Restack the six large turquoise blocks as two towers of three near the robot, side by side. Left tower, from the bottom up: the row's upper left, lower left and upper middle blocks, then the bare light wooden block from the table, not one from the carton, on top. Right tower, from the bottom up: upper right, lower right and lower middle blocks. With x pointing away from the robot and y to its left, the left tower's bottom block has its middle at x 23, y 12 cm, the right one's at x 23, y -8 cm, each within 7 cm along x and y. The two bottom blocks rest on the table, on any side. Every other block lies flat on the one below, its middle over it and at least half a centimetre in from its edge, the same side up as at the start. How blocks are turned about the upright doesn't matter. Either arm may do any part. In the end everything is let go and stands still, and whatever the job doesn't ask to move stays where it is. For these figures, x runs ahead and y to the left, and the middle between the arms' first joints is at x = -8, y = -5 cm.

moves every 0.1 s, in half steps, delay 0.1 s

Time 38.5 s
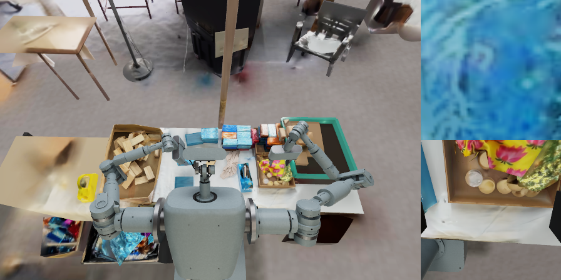C561 R592809384500600497600500503088e656767340 L453836396524597503506501400075e356776363

L486516363498512498500e458536445
L486510380498508498500e465528452
L491502404498506496500e472520463
L494498443e485512476
L498500480e495504491
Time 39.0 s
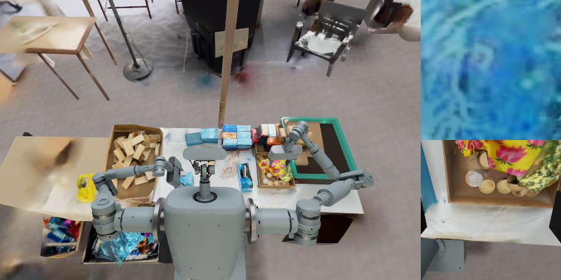C561 R592809384500600497600500503088e656767340 L450838368526596500499500400075e347783352

hold
hold
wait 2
L498512500
L498524502
L498516500
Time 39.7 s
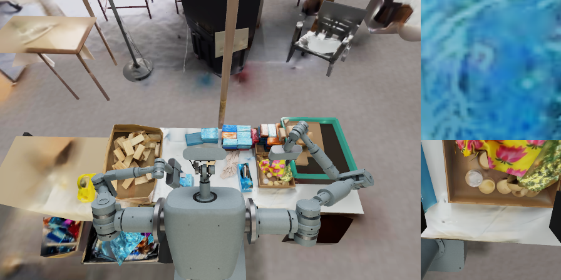C561 R592809384500600497600500503088e656767340 L450840368526597500499500400075e346785350

L500510498
L502510500e506520485
L500506500500502500514e506518487
L500502498500502500514
L500500500500500500505
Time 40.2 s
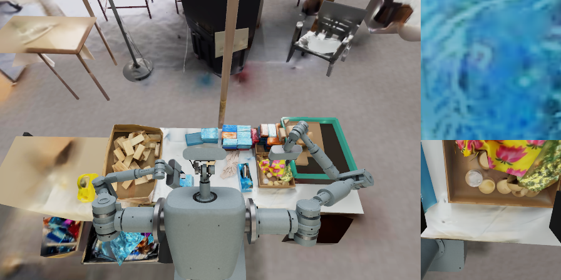C561 R592809384500600497600500503088e656767340 L449843368526597500499500400088e346786348

hold
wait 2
L492466499
L482432498
L506430517
L530438536
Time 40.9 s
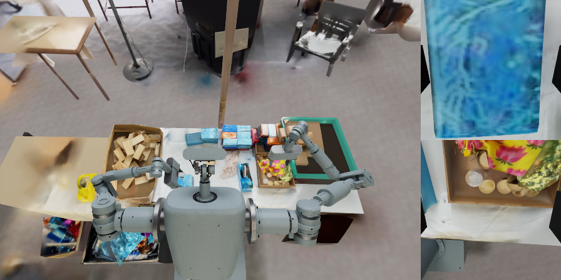C561 R592809384500600497600500503088e656767340 L448833369525597499499500400088e349784352

L553438550e566488556
L567438564e581484562
L542466537
L511490509
hold
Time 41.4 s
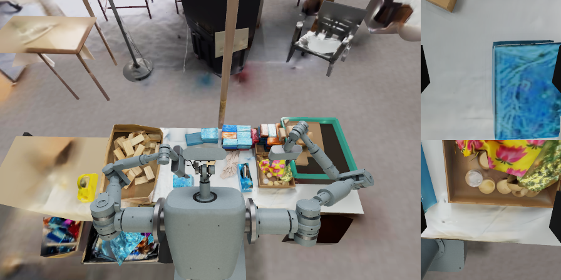C561 R592809384500600497600500503088e656767340 L459821379527596500499501400088e361780363

hold
L504502504498496500500e504500500
L516512516496488502500e517502506
L531524530492476503500e539504513
L544534541489464505500e554506518
L553542550487454509500e570504520
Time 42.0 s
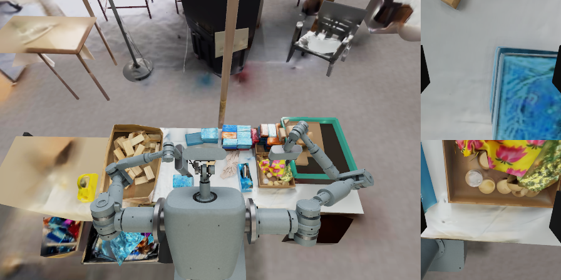C561 R592809384500600497600500503088e656767340 L464826385524597499517494402088e368781365

L558550553487448511500e584504522
L565554552488446513500e592502519
L563556549488444515500e597498517
L559554547490442515500e595496513
L554550542494444515500e594494507
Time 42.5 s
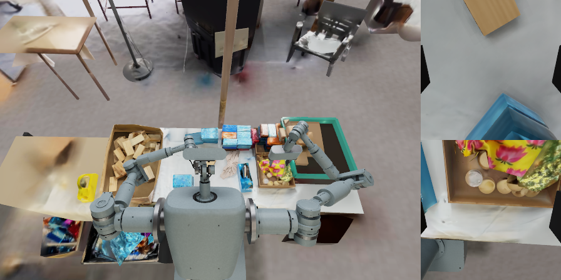C561 R592809384500600497600500503088e656767340 L481842400511599497571491430088e392781369

L548546536498450516500e588492502
L537540528500456514500e577490499
L528530521501464512500e563492497
L520520514501474508500e549492498
L511510509502484504500e527496497
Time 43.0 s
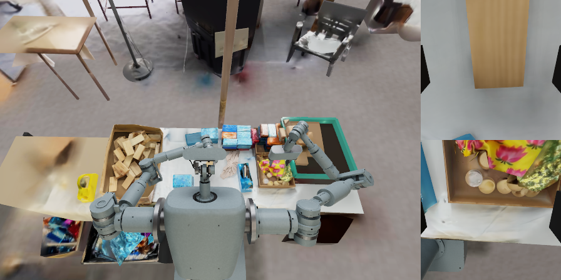C561 R592809384500600497600500503088e656767340 L489851406501600500590499457088e408779370

L506502503e512498499
hold
hold
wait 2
L502512500500502500494
L502524500498504500494
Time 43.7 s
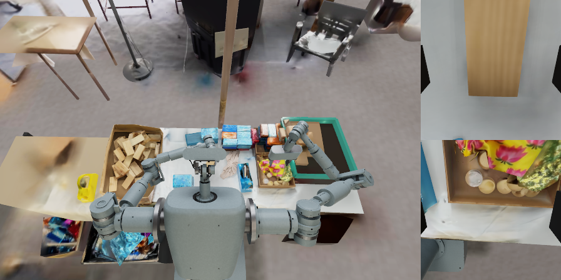C561 R592809384500600497600500503088e656767340 L490851407500600500591500460086e411779369

L502528498498504500487
L504526498500502502488
L502526498
L500528498e498498502
L500528498e496496504
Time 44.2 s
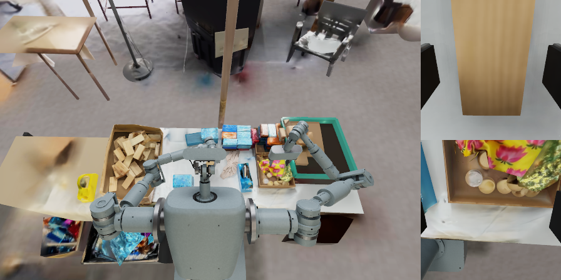C561 R592809384500600497600500503088e656767340 L491860406500600499590500457074e413780368

L498528500
L498526502
L500520500
L500508498500500500494
L500502498500500500494
